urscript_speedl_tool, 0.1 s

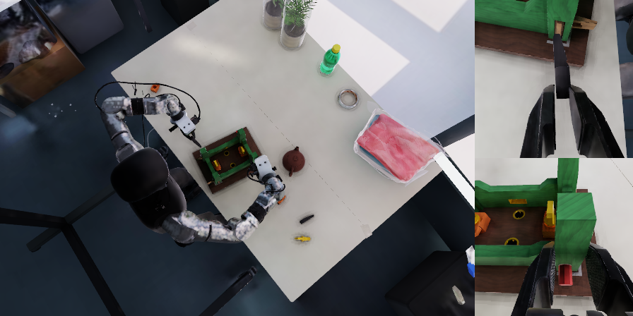R 60 1191 310, -39 50 77, 89 -1 46, 26. L -185 1191 402, 38 79 -48, -77 -1 -63, 12. Camera 1257, -1 97 26, 100 1 0

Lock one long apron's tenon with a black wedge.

speedl(in_tool([0.000, 0.000, 0.000, 0.00, 0.00, 0.00]), a=5) # right
rq_move(255) # right
speedl(in_tool([0.028, 0.008, 0.067, -0.34, 0.02, 0.49]), a=5) # left
rq_move(255) # left
